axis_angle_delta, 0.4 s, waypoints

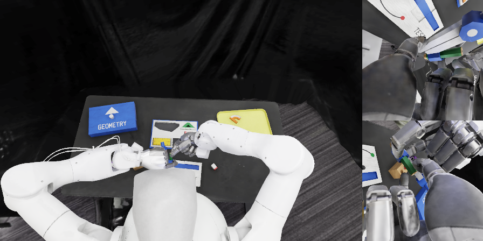R 360 10 201, -60 71 -38, -48 6 87, 21, tips -43 -82 197, -42 -109 196, -22 -77 99, -3 -78 93, 16 -85 82. L 331 29 183, 31 -43 -85, 3 -89 46, 36, tips -50 71 198, -51 117 198, -28 75 100, -8 77 94, 9 86 86. Camera 78 -28 1154, 43 -1 -90, -1 -100 0

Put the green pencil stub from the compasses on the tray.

right position: -0.2 0.5 -0.1; rotation: -0.08 -0.02 1.00 0.1; gripper: 1.4; thumb: 0.2 -0.3 -0.2; index: 0.2 0.4 -0.2; middle: 0.0 0.0 0.0
left position: 0.0 0.0 0.0; gripper: 3.0; thumb: 0.0 -0.1 0.0; ring: 0.0 0.0 0.0; little: 0.0 0.0 0.0
